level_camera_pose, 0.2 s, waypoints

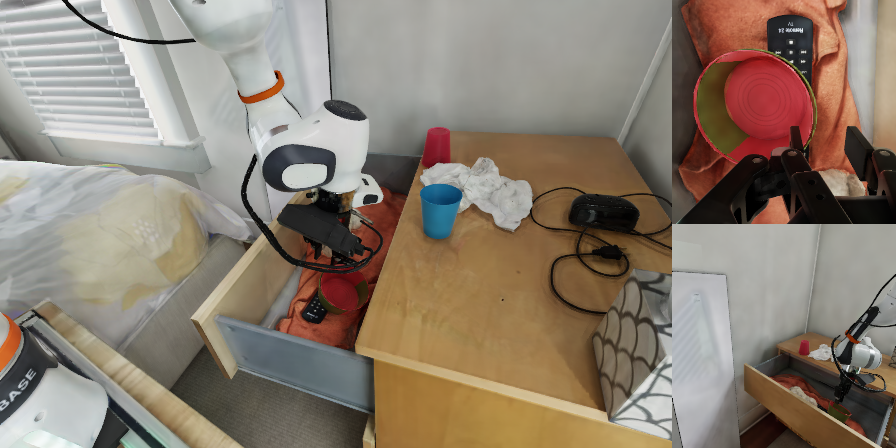R -70 498 549, -20 97 11, -86 -23 46, 38. Camera 423, -6 59 80, 100 9 0
R483625387480597511414477546038

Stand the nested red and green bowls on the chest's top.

R481634388480597511414477546038
